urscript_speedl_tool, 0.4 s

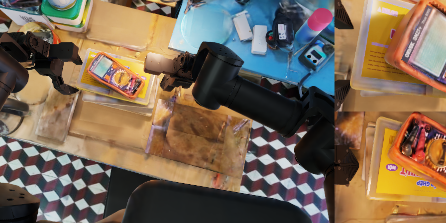R -8 843 250, -34 94 4, 11 0 99, 0. L -314 861 281, 25 97 -2, -9 0 -100, 92. Camera 921, 0 98 18, 100 0 0

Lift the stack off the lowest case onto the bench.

speedl(in_tool([-0.004, -0.004, 0.040, 0.00, 0.00, 0.00]), a=5) # right
rq_move(255) # right
speedl(in_tool([0.001, 0.001, 0.041, -0.03, 0.03, 0.01]), a=5) # left
rq_move(40) # left
